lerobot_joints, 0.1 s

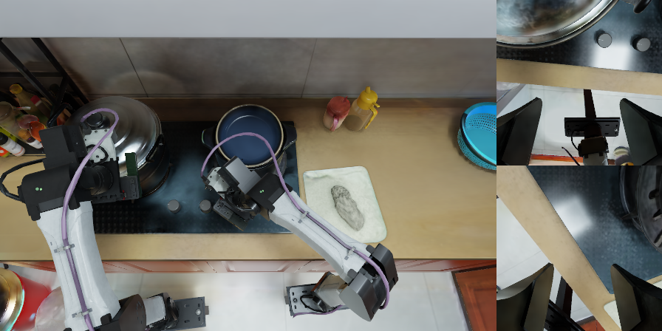R joints 40 88 79 -58 -6 -12, 242 -12 160, 23 32 -92, 80 -60 -1, 63. L joints 12 86 110 -86 6 11, 281 278 297, 47 -1 -88, 0 -100 1, 87. Camera 6 1 938, 44 -5 -90, -11 -99 1
{"right_j1.pos": 40.2, "right_j2.pos": 88.3, "right_j3.pos": 78.9, "right_j4.pos": -57.9, "right_j5.pos": -5.8, "right_j6.pos": -11.6, "right_grip.pos": 72, "left_j1.pos": 11.8, "left_j2.pos": 86.3, "left_j3.pos": 109.8, "left_j4.pos": -86.2, "left_j5.pos": 6.1, "left_j6.pos": 10.6, "left_grip.pos": 100}

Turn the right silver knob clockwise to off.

{"right_j1.pos": 44.6, "right_j2.pos": 101.4, "right_j3.pos": 87.1, "right_j4.pos": -55.2, "right_j5.pos": -8.1, "right_j6.pos": -21.1, "right_grip.pos": 71, "left_j1.pos": 11.8, "left_j2.pos": 86.3, "left_j3.pos": 109.8, "left_j4.pos": -86.2, "left_j5.pos": 6.1, "left_j6.pos": 10.6, "left_grip.pos": 100}
